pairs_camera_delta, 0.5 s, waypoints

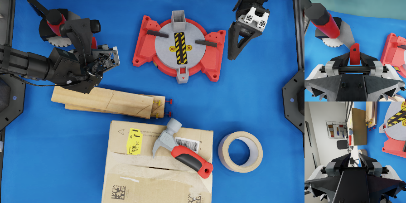R 198 -115 652, -39 91 13, 8 -11 99, 30. L -173 -144 782, -14 -48 87, 98 -17 6, 32. Camera 784, 1 -23 -97

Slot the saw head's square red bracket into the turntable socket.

R: position x=+0 y=+0 z=+0 rotation rx=+0.1 ry=+0.0 rz=+0.0 grip=+1 | L: position x=+7 y=+0 z=-5 rotation rx=-0.2 ry=+1.0 rz=+0.4 grip=-17
